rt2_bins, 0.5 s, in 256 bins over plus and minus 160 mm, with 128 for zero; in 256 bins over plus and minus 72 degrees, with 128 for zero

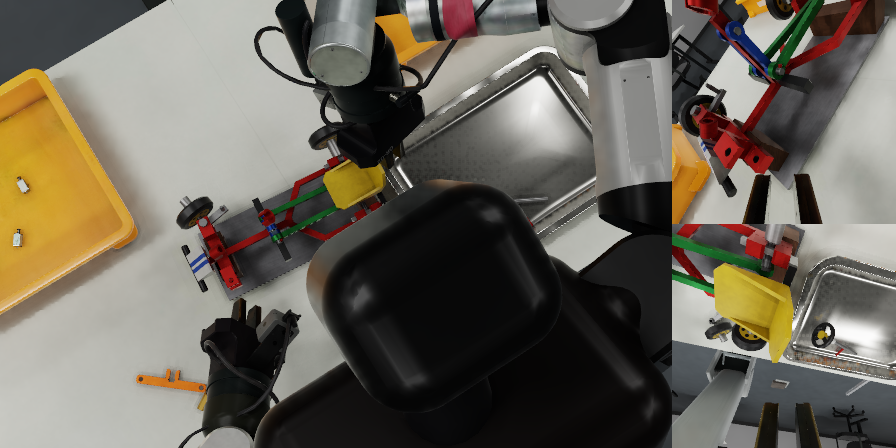R 297 -151 222, -44 -3 -90, 24 -97 -8, 12. L 234 124 84, 72 -45 -53, -70 -47 -54, 16. Camera 89 63 1285, 15 -9 -98, -53 -85 0

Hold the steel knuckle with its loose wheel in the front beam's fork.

0 38 190 79 151 117 189 198 128 128 128 128 128 128 174
